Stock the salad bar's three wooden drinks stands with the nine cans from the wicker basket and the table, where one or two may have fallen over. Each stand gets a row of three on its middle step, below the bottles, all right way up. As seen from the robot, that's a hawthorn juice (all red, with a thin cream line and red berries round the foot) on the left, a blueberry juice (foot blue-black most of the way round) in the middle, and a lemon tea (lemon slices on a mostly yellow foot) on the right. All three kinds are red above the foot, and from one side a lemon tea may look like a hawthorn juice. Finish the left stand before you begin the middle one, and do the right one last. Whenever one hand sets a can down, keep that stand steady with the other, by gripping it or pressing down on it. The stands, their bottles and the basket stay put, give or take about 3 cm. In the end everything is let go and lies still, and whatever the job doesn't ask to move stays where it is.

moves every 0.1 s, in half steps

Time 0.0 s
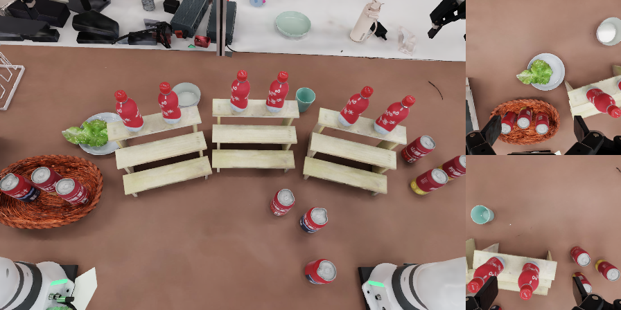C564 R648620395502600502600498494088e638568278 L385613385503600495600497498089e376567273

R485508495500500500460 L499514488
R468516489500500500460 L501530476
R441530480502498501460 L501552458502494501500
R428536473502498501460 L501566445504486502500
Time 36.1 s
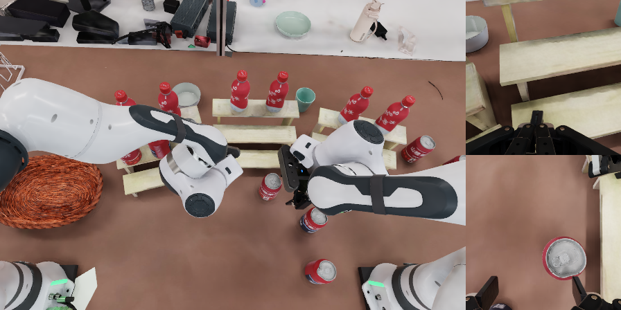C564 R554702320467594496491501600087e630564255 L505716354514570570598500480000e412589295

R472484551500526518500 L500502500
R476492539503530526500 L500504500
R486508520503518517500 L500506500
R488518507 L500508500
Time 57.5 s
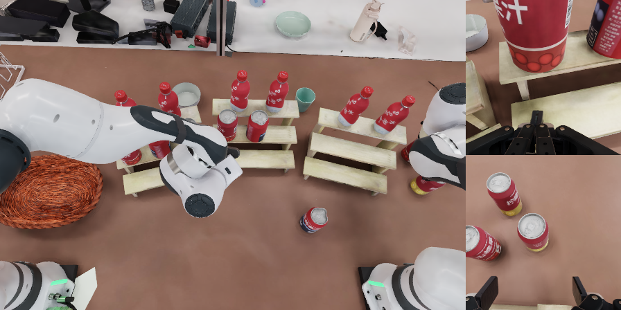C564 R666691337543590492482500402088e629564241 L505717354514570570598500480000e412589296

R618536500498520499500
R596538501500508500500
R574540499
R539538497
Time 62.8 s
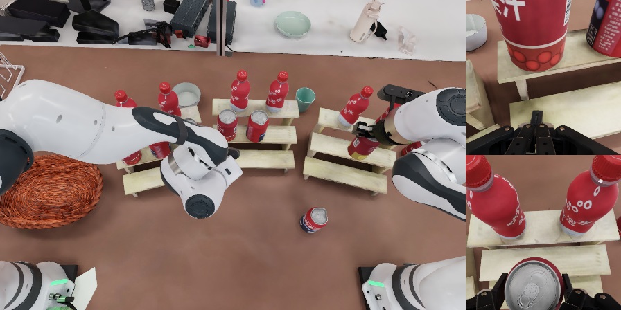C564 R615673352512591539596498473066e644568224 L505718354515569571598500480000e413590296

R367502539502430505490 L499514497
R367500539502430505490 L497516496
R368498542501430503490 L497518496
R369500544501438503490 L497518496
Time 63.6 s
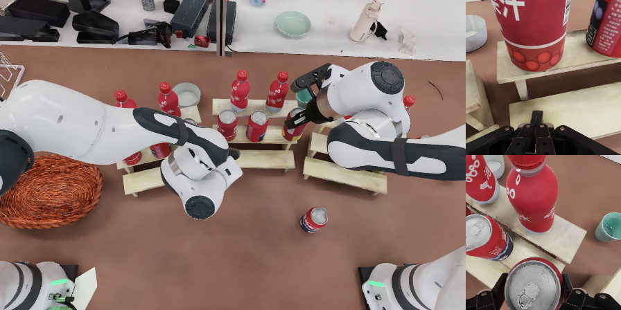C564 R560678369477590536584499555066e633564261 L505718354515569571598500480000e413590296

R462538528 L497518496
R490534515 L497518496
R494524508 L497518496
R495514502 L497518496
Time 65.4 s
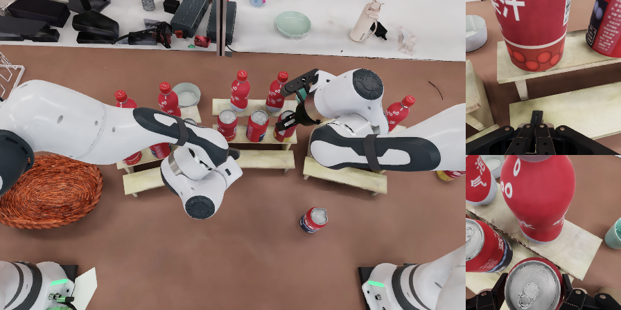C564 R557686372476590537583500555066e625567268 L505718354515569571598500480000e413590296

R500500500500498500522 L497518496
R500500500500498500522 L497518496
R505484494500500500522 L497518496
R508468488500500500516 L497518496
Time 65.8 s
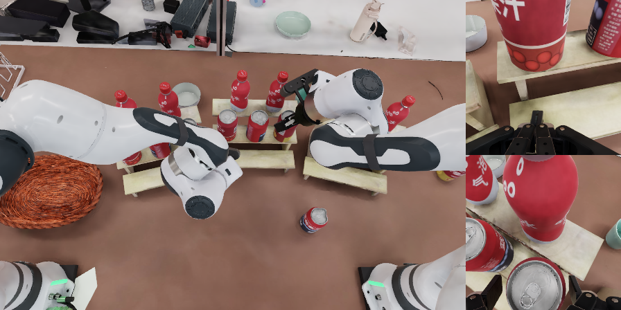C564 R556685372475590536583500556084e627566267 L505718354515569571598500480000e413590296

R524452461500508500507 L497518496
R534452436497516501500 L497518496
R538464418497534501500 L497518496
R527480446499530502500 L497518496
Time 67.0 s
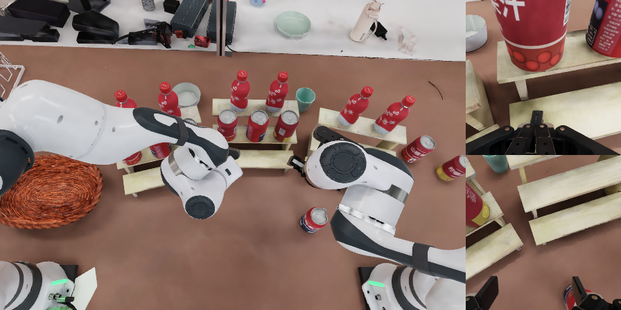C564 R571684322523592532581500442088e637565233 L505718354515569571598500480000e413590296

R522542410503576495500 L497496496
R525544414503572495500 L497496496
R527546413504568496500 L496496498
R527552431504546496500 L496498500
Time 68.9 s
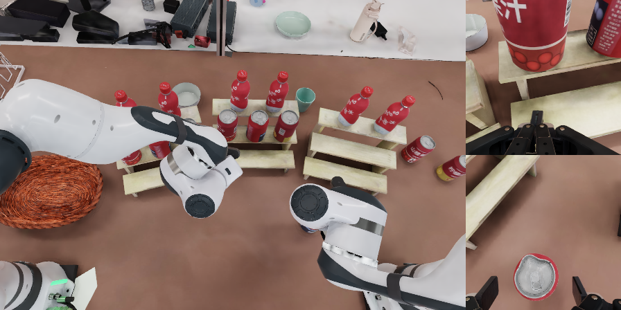C564 R581704299541590516535500406088e630565237 L505718354514570570598500480000e412589296

R504520504
R508534506
R510540507
R508538506
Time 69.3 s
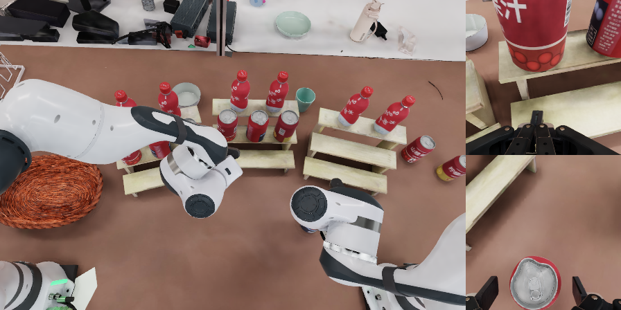C564 R583710300541590516535500406088e627565241 L505718354514570570598500480000e412589296

R507532504
R504522504
R504516502
R502508501
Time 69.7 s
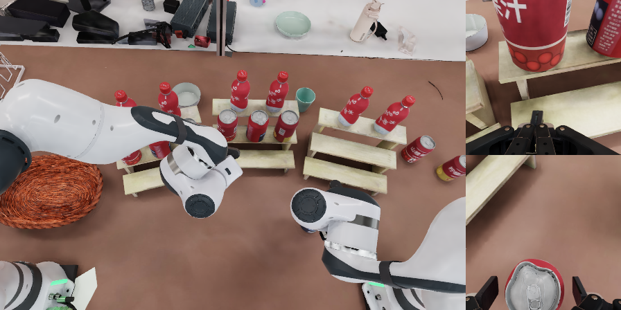C564 R584714301541590516535500406088e625565246 L505718354514570570598500480000e412589296

hold
hold
hold
R497502501500502500460
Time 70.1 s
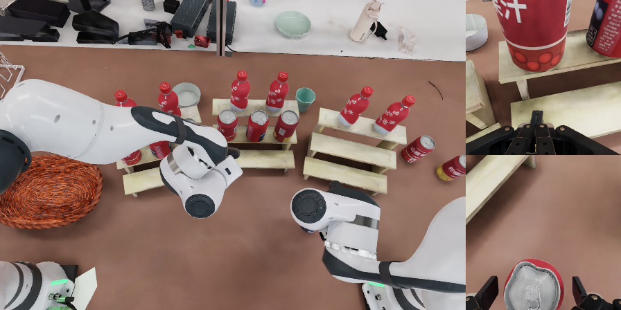C564 R584714301541590516535500406087e624565246 L505718354514570570598500480000e412589296

R497502501500502500460
R498500499500500500460
R500498500500500500460
R502498501500500500460
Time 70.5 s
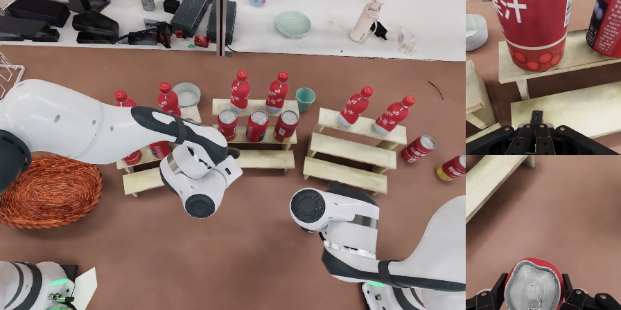C564 R584715301541590516535500406067e624565246 L505718354514570570598500480000e412589295

R500498500500500500460
R501482503500500500460 L503486499
R503468504 L505470498
R513448520500498500490 L529460495500504500500
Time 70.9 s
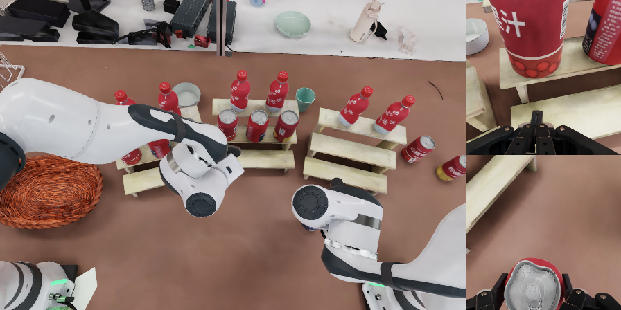C564 R584710302541590516535501406067e627565242 L506713354515570570598500480000e412588295

R522442533500496500490 L554464491
R537436565501484503490 L591474492496514498500
R543434579502472505490 L616480491494524499500
R552434593504466504490 L629484492492532498500
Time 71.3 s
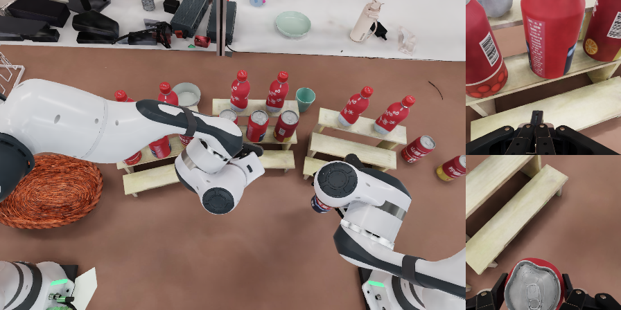C564 R591697316537590523548503413067e635566230 L526707351524571566594499467000e416592295

R552438597503462504490 L628484494492534498500
R552444602502458501490 L631482491495534497500
R555446601502456501490 L631482491499532497500
R565450595502452496490 L636490491503530499500
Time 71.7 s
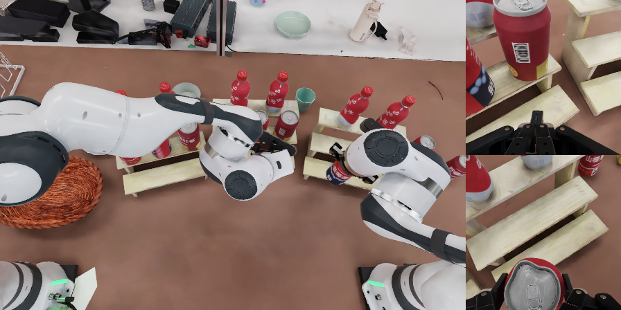C564 R603685336527590534574504433067e640567225 L553702349541572556583496445000e423603299

R574450590500450496490 L636500491503528499500
R573460583498458495490 L634510495504524500500
R567466578499464497490 L633514497507524499500
R545490558499480497490 L610524499507516499500
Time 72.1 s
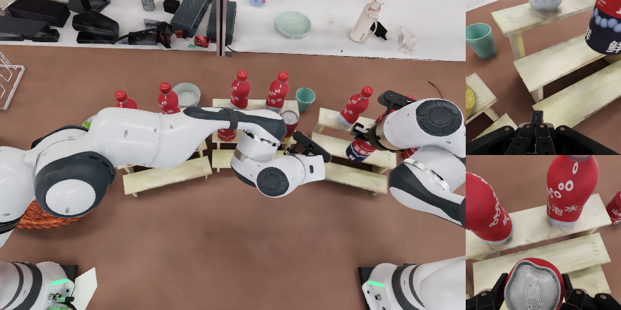C564 R616677351520590540590500455067e643567226 L576703347549570551573499431000e435620299

R532510543500492500490 L587534501504508500500
R513528524 L547540505
R505528521 L527542504
R504516511 L509536504
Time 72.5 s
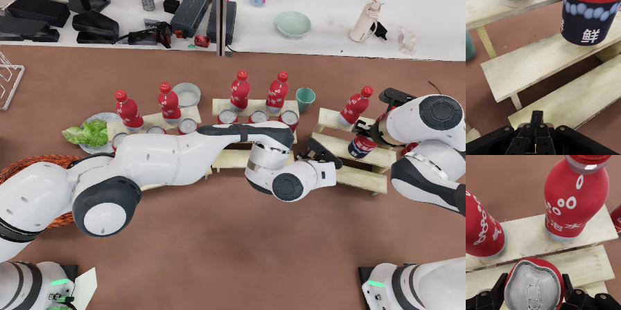C564 R620682357518590540591500459067e641565234 L588713347551570550570500429000e444639294

R499504506 L505528503
R501496503 L504520500
R501496503 L504516500
L504508500
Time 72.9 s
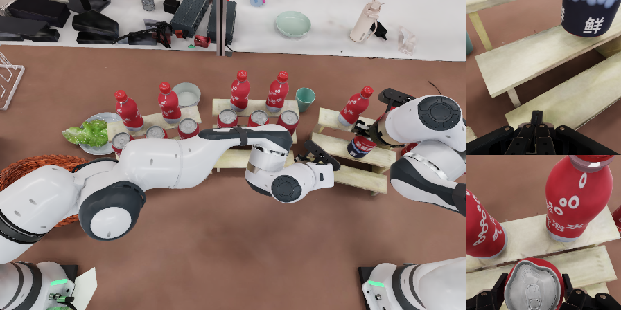C564 R620682357518590540591500459067e641565235 L588716348551570550571500429000e444642293

L503504499
hold
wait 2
L503502499
L503504499
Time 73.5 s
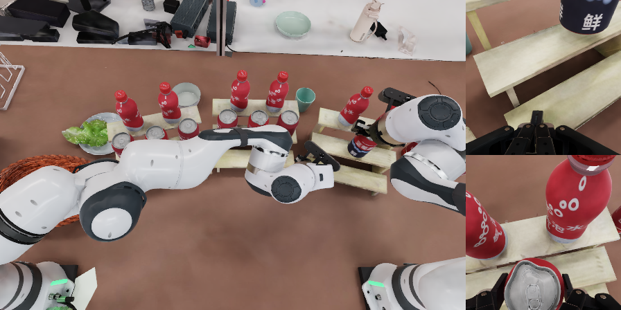C564 R620682357518590541591500459067e641565235 L588717348551570550570500429000e445643292

L501506498
L500508500
L500506500
L502504501
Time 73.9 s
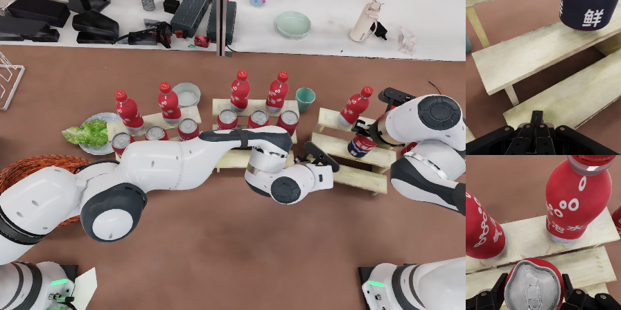C564 R620682357518590541591500459067e641565235 L588718347551570550570500429000e445643292

L502504501
L502506501
L500506500
L500508500
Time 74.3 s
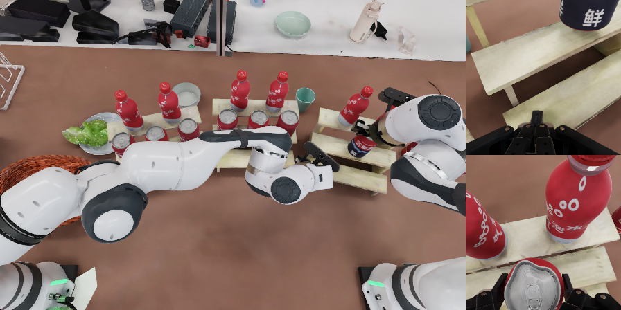C564 R620682357518590541591500459067e641565235 L588718348551569551570500429000e445644292

L500510500
L500512500
R499506502 L499514497
R500510504 L497516496
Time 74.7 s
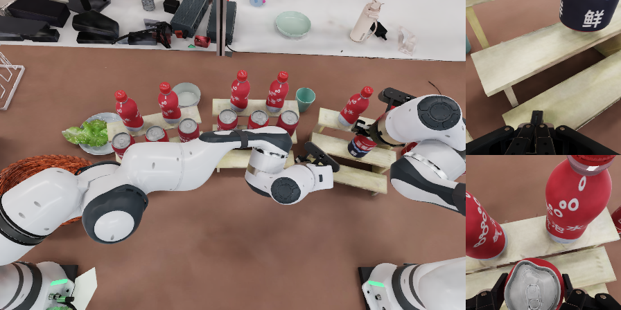C564 R620682358518589541591500458067e640565236 L589718348551569551570500429000e445644292

R499514506 L497518496
R499514506 L497520496
R498512504 L497520496
R498510504 L497522496
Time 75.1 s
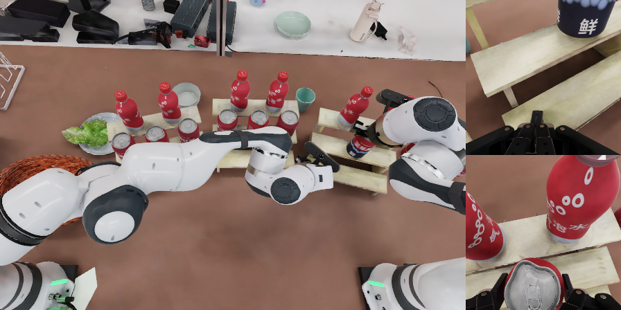C564 R620684358518590541591500458067e639564238 L589718348552569551570500429000e445645292

R499508502 L495522497
R499508502 L495522497
R499506502 L495522497
R497506501 L495522497
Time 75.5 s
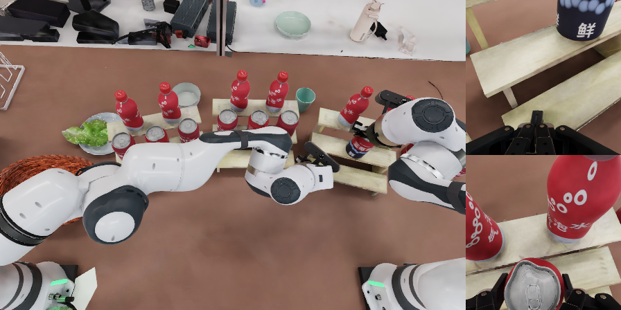C564 R620686358518590541591500458067e639564239 L589718348552569551570500429000e445645292

Re510500507 L495522497
Re509500504 L495522497
L495522497
L495522497
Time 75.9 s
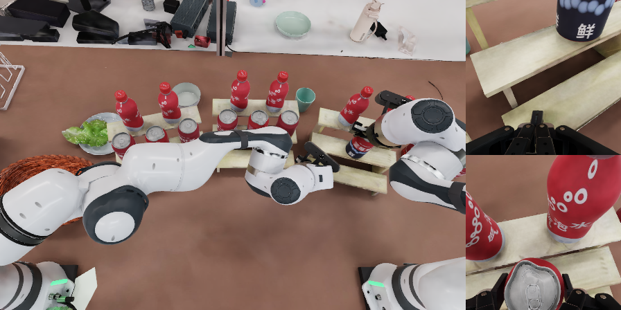C564 R620686358518589541591500458067e640564240 L589718348552569551570500429000e445645292

L495522497
L495522497
L495522497
L495522497
L495522497
L495522497
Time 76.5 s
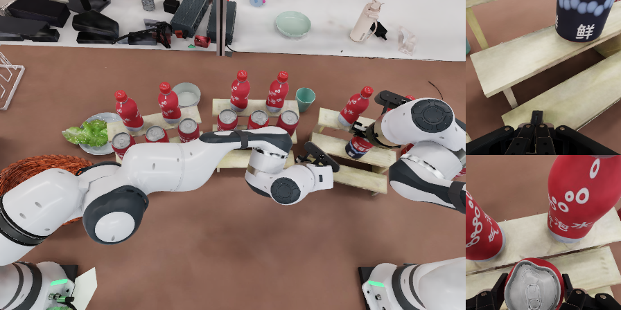C564 R620686359518590541591500459067e640564240 L589718348552569551570500429000e445645292

L495522497
L495522497
L495522497
R500500500500500500521 L495522497
R500498500500500500521 L495522497
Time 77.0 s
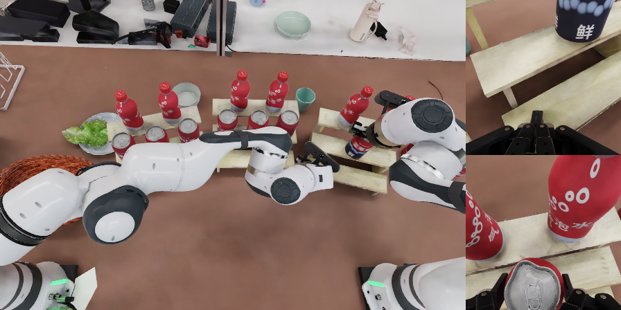C564 R620686359518590541591500459067e640564240 L589718348552569551570500429000e445645292

R498484495500500500521 L495522497
R497470487498500499515 L495522497
R502450474498500499506 L495522497
R505438467 L495522497
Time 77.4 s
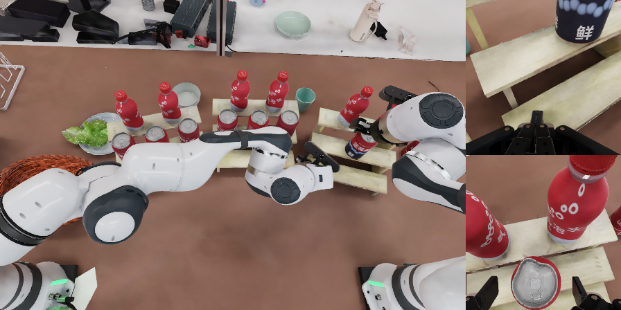C564 R620678357519589541591500459088e643566232 L589718348552569551570500429000e445645292

R531444460497504501500 L495522497
R550456458497508501500 L495522497
R586472458495524502500 L495522497
R610480454495536502500 L495522497
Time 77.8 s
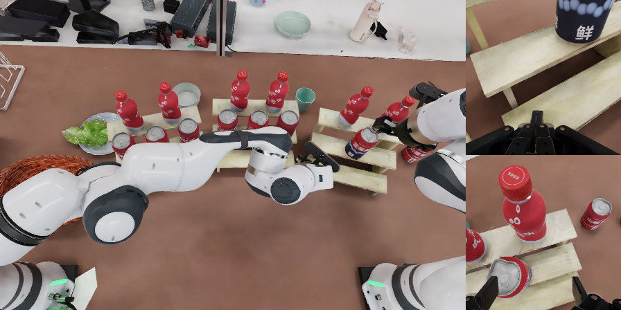C564 R634668348523590536585500447088e648571217 L589718348552569551570500429000e445645292

R624498461493544501500 L495522497
R622512466495546502500 L495522497
R619534481495546502500 L495516497
R616544491495544502500 L495508497
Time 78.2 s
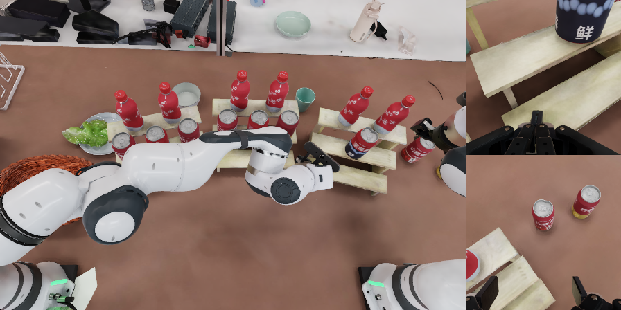C564 R660672342531592523562499421088e644572215 L589718348552569551570500429000e445645292

R612560504496542503500 L495502497
R608564511498542504500 L495496497
R610562517498538504500 L495496497
R611556519498536504500
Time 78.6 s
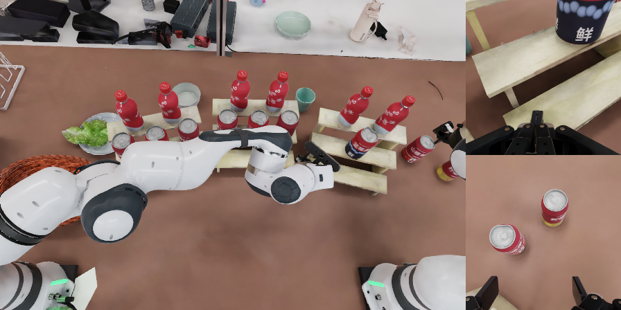C564 R683684344533594511535499406088e641565235 L589717348551569551570500429000e445643292

R616548522500534504500 L498504499
R617544520501532507500
R613538520501522507500
R606538521500512504500
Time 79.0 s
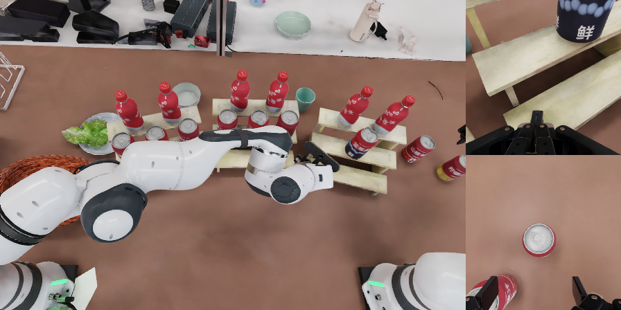C564 R708693348532595505516500401088e646564256 L588717348551569551570500429000e445643292

R581544518
R564548511
R530542506
R516536504
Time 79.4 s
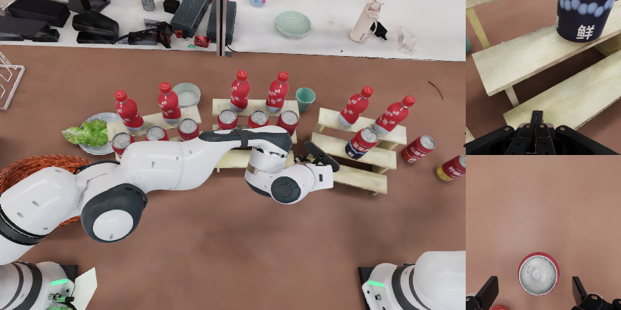C564 R720702350531595504514500401088e650567270 L588718348551569551570500429000e445643292

R500520500
R498508499
hold
hold
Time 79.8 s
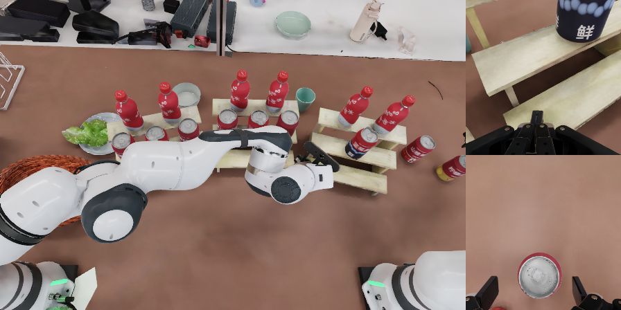C564 R720703350531595505514500401088e651567272 L588718348551569551570500429000e445643292

hold
hold
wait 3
R503512499
R504522500
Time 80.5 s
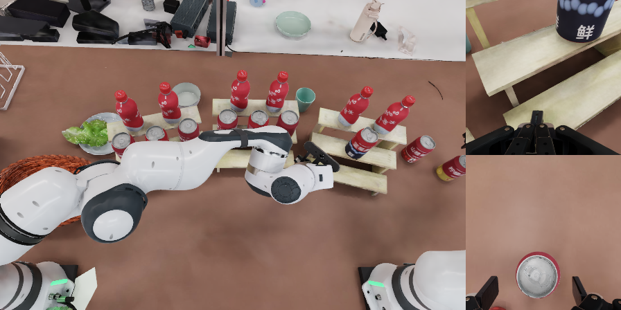C564 R720705349531595504514500401088e651568273 L588718348551569551570500429000e445644292

R508536502
R510540503
R510536503
R509530504
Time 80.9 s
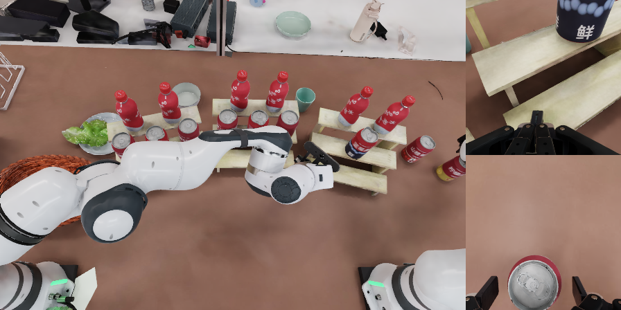C564 R721711349531595504514500401088e653570279 L588718348551569551570500429000e445644292

R507522504
R505516503
R504508502
R501502503
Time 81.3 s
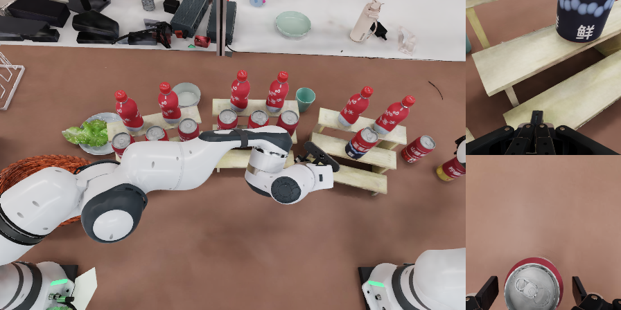C564 R722715349531595505514500401088e654571282 L588718348551569551570500429000e445644292

hold
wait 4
R502502501500500500460
R502504501500500500460
R502502501500500500460
